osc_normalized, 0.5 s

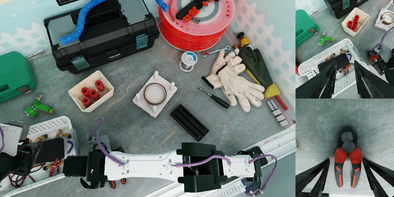R 198 134 15, 9 4 -100, 2 -100 -4, 79. L 317 290 201, 47 -33 -82, -57 -82 0, 40. Camera 142 11 753, 29 -13 -95, -39 -92 0

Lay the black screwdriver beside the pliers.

[0.024, -0.286, 0.325, 0.007, -0.026, 0.100, -0.73, 0.000, 0.000, 0.000, 0.000, 0.000, 0.000, 0.14]
